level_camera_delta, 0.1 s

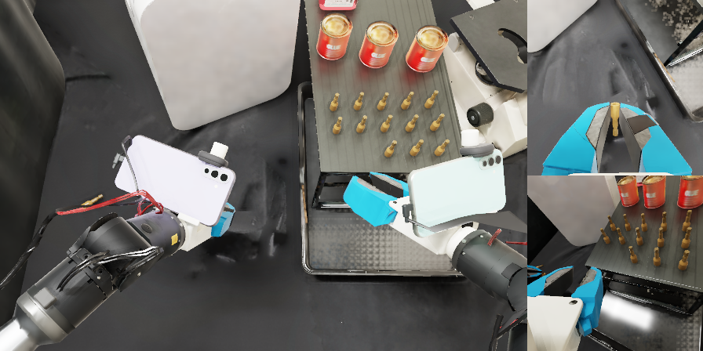R 164 665 275, -42 58 70, 91 32 28, 26. L -59 743 264, 29 84 46, 89 -6 -45, 10. Camera 886, 1 92 40, 100 -2 0

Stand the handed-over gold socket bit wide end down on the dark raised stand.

R475503485497494508501 L529481475500492478490
